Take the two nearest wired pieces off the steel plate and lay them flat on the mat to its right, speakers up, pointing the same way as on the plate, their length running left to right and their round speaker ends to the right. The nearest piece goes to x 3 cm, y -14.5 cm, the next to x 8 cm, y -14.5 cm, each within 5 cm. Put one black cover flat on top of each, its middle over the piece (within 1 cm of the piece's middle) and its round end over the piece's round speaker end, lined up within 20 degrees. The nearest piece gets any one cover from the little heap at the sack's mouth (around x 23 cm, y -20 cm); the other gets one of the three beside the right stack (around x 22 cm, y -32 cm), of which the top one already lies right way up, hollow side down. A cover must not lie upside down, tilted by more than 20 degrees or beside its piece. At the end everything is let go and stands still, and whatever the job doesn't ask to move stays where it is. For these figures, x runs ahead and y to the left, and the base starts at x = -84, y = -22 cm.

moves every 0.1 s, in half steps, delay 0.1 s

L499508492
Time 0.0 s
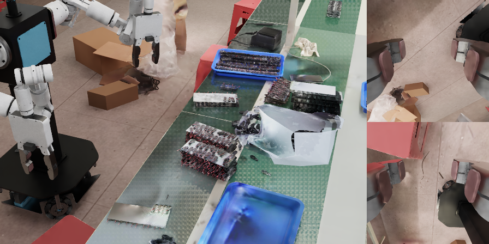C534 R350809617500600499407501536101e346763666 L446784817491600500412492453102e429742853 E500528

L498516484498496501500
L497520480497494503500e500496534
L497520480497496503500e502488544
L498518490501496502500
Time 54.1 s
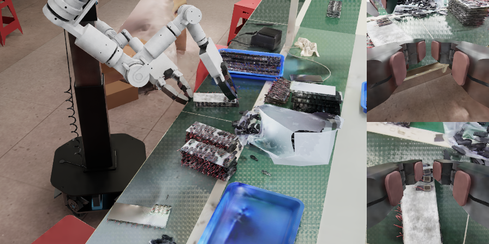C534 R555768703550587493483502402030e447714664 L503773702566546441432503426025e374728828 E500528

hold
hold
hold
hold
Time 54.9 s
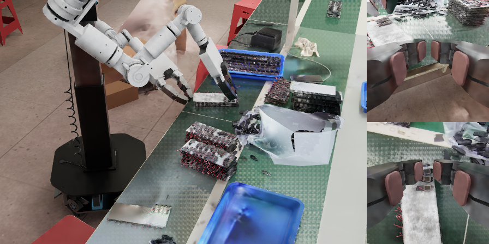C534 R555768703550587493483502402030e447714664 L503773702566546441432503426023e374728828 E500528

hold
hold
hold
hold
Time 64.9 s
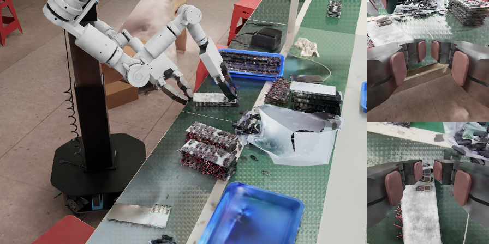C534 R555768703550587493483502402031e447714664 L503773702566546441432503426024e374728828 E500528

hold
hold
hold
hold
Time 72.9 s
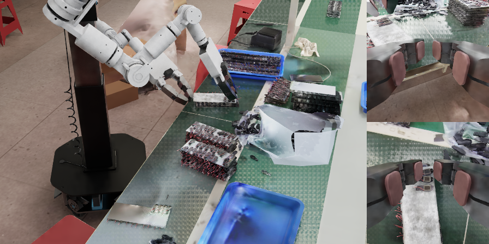C534 R555768703550587493483502402031e447714664 L503773702566546441432503426026e374728828 E500528

hold
hold
hold
hold
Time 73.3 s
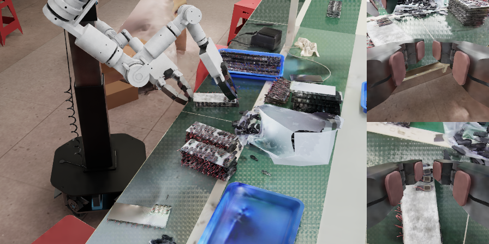C534 R555768703550587493483502402030e447714664 L503773702566546441432503426026e374728828 E500528

hold
hold
hold
hold
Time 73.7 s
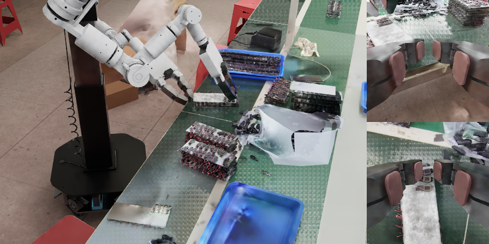C534 R555768703550587493483502402031e447714664 L503773702566546441432503426027e374728828 E500528

R491504495500500500482 L504500501
R481510490500500500483 L510500499
R478514485500498500500 L512498500
R485510490500498500505 L506498501
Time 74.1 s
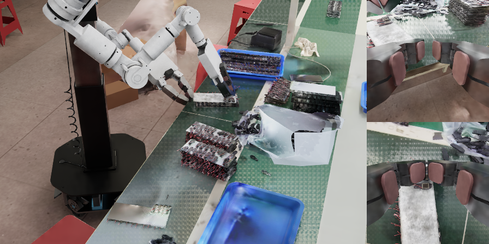C534 R553769702550586493483502401010e445715662 L504774702566546441432503426026e375728828 E500528

R493510495
R496512501
R496510499
R496508499
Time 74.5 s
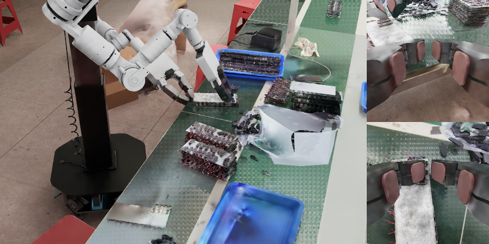C534 R551771701550586493483502401012e443717661 L504774702566546441432503427026e376728828 E500528

R494506501
R490506501
R487504506
R484502514
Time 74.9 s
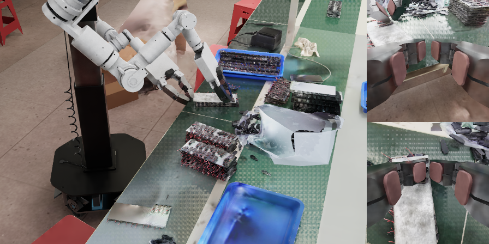C534 R550773701550586493483502401013e441718660 L504774702566546441432503427025e376728828 E500528

R482500512
R483500510
R479500507
R475500509
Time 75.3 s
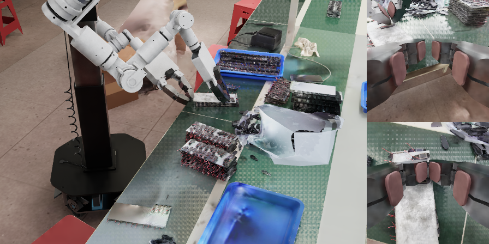C534 R547773702550586493483502401013e440719661 L504774702566546441432503427025e376728828 E500528

R473500509
R473500509
R473502509
R473500509
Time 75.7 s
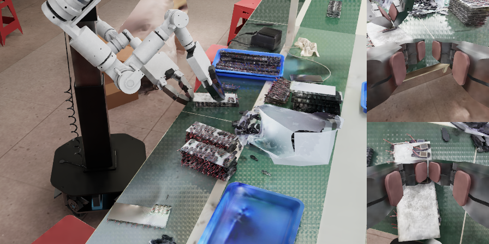C534 R541773704550586493483502402013e437720661 L504774702566546441432503427025e376728828 E500528

R471500508
R473502509
R473502509
R473500509
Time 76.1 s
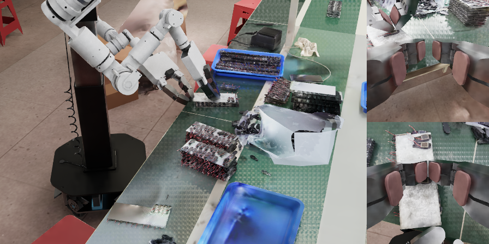C534 R537773705550586493483502401013e434722661 L504774702566546441432503427025e376728828 E500528

R483500506
R492500503
R502488500
R510478499
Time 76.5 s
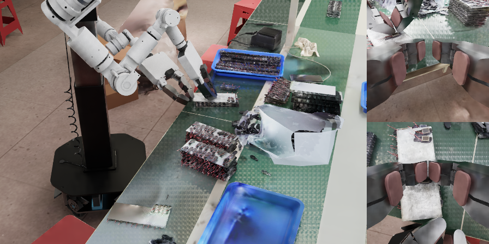C534 R533773706550586493483502401013e432723662 L504774702566546441432503427025e376728828 E500528

R508482501
R513486496
R517486490
R520484488
